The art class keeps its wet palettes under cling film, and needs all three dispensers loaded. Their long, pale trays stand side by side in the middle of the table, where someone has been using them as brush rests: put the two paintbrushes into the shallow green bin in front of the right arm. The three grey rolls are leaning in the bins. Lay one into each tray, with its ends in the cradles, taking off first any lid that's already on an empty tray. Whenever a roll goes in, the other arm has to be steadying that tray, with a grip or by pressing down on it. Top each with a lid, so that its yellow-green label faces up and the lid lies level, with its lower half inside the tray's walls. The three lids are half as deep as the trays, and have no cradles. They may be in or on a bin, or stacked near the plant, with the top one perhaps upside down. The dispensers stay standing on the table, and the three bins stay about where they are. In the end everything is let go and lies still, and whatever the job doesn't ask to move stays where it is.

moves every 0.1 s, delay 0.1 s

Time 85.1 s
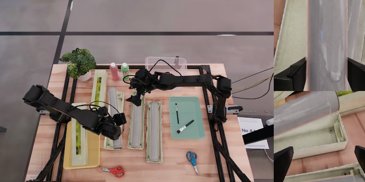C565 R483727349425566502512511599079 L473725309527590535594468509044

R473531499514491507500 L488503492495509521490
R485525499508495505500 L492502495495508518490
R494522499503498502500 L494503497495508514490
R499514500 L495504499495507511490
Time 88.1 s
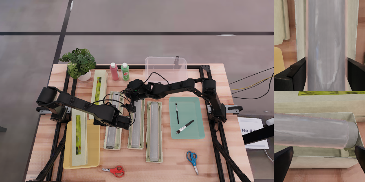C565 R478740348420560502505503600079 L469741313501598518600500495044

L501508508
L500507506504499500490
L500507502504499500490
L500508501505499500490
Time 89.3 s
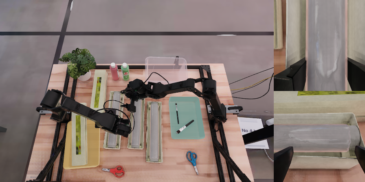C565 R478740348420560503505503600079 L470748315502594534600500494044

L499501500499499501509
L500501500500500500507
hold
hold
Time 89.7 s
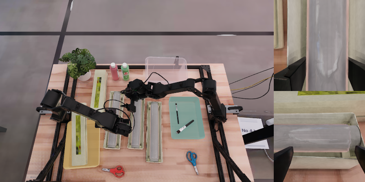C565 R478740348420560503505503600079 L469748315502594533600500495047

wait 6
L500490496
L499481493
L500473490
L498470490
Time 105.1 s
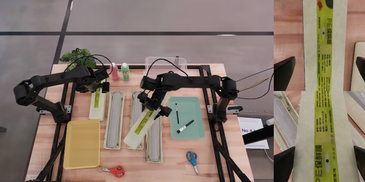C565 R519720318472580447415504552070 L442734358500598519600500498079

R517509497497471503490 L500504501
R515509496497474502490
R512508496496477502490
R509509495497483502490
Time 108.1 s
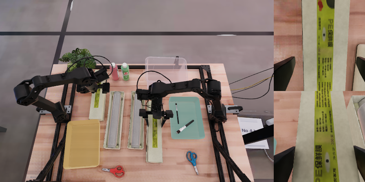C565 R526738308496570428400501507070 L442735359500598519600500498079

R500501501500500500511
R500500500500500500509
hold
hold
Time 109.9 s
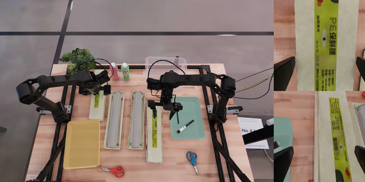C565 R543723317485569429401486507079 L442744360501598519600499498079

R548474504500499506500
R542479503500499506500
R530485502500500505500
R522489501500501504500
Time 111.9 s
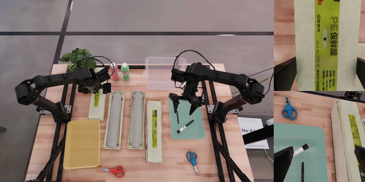C565 R560714318479567429403477507079 L446734355501598519600499498070

L515491464
L519492471499501500490
L523492478498503500490
L536490483500502502490
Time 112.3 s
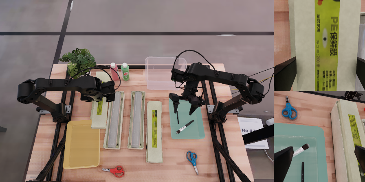C565 R560714318479567429403477507079 L453731343501598519600499496070

L547488483502500505490
L556487483503499504490
L558488483503499502490
L559491482502500500490
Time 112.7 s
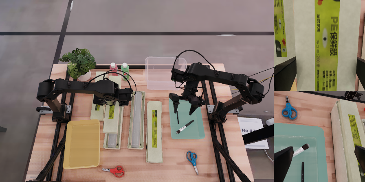C565 R560714318479567429403477507079 L477726335496597523600505496070

L560493481502501499490
L553497482501501497490
L547499484501501496490
L534502487500501497490
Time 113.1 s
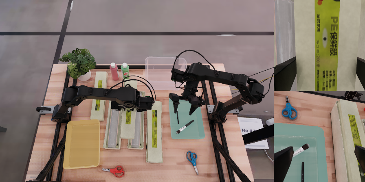C565 R560714318479567429403477507079 L496726329499597524600502494070

L526503489500501497490
L513509490
L504514490
L500510495
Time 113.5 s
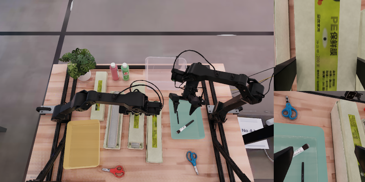C565 R560714318479567429403477507079 L502730324501597524600500493070

L500503499
L500498501
hold
hold
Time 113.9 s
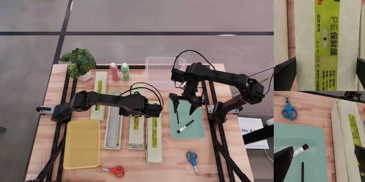C565 R560714318479567429403477507079 L502731324502597524600500493070

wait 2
L501505497
L501511494
L500515492
L500515493500499500490
L500509491
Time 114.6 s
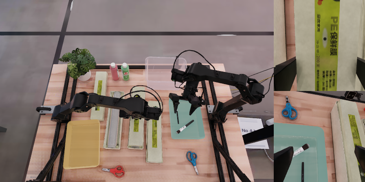C565 R560714318479567429403477507079 L502736321502597525600500493070

L500503488
L500503492498500500490
L501505498497500500490
L500506501496500501490
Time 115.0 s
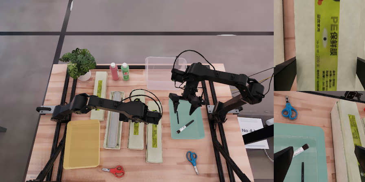C565 R560714318479567429403477507079 L502737319501598522600500495070

L500506500496500501490
L500506501
L501506502
L500504502500501500514
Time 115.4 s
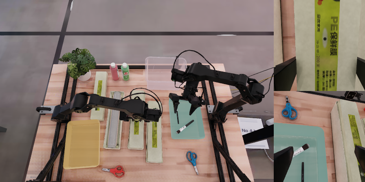C565 R560714318479567429403477507079 L502739319501598519600500495070

L500502500500501500511
L500500500500500500510
hold
hold
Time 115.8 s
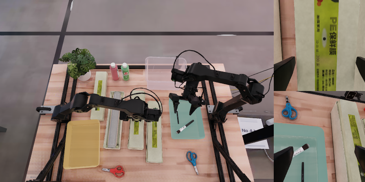C565 R560714318479567429403477507079 L502739319501598519600500494079

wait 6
L500491498
L500481496500500498500
L495481501
L489486506
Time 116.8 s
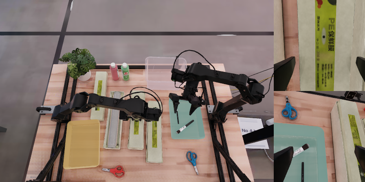C565 R560714318479567429403477507079 L501733319503598519600498494079

L477493519500499501500
L466495530501498502500
L454499537501498503500
L448501539
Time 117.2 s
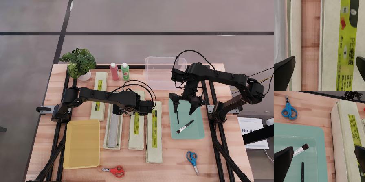C565 R560714318479567429403477507079 L486731331500598520600501497079

L443504538500499502500
L442506536
L442509534
L441511533501500499500
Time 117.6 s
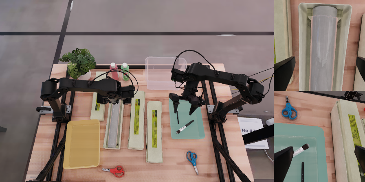C565 R560714318479567429403477507079 L463733346499598519600502498079

L445512533
L449512532
L460512527
L469513522
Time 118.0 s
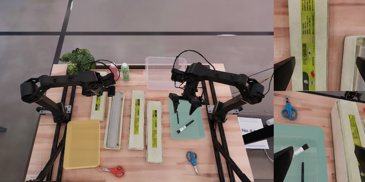C565 R560714318479567429403477507079 L446737357500598519600500498079

L484516513
L494518507
L499511502
L500504500
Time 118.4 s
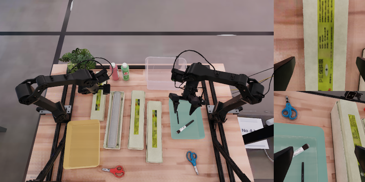C565 R560714318479567429403477507079 L442743361501598519600500498079

hold
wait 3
L501507501
L501516500499499499500
L501519501
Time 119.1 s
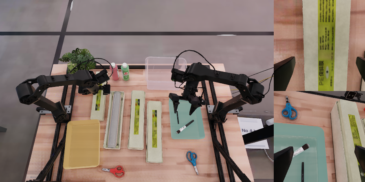C565 R560714318479567429403477507079 L442746360501598519600499498079

L501518502
L500515502
L501513502
L500508502500501500460
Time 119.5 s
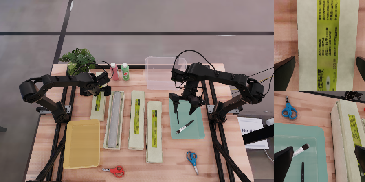C565 R560714318479567429403477507079 L442752361502598518600499499074

L500503500500501500460
L500500500500500500460
L500501500500500500460
L500501500500500500460
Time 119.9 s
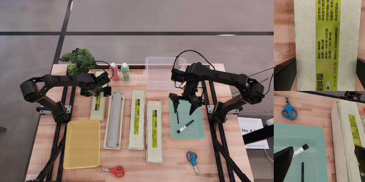C565 R560714318479567429403477507079 L442753361502598518600498498070

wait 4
L499491504
L499483509
L501471512
L500466510
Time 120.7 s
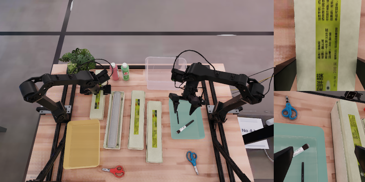C565 R560714318479567429403477507079 L442745364501598518600499498070

L503465503
L505468495
L509476480
L511483470
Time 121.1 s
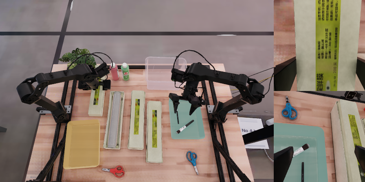C565 R560714318479567429403477507079 L444735362502598518600499498070

L513491463
L515496462
L514495466500500499490
L513493471
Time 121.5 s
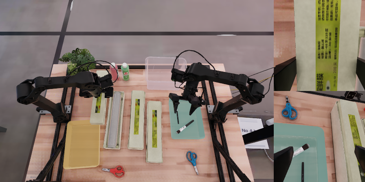C565 R560714318479567429403477507079 L449732347501598518600499498070

L524486470500501498490
L535481466501502497490
L540484465502502497490
L539490467503502499490
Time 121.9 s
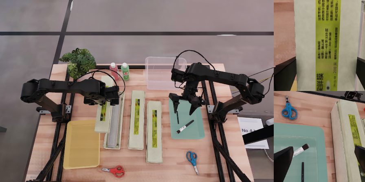C565 R560714318479567429403477507079 L461727335504598520600497495070

L530497473503502502490
L521501479503502503490
L510509486
L504513489
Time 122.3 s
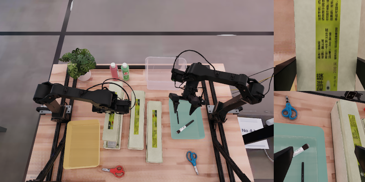C565 R560714318479567429403477507079 L470728326501597524600501492070

L500510495
L501502498
hold
hold
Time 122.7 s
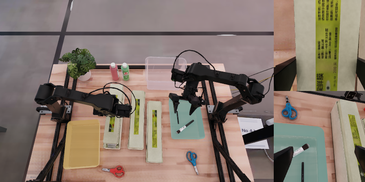C565 R560714318479567429403477507079 L470730324501597524600500493070

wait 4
L501505497499499499490
L501510495498498499490
L501511494
L500509495
L500509495
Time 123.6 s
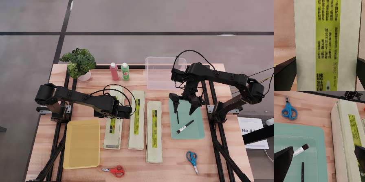C565 R560714318479567429403477507079 L470734322502597523600499494070

L500509495
L500506491
L500503487
L500503492498500500490
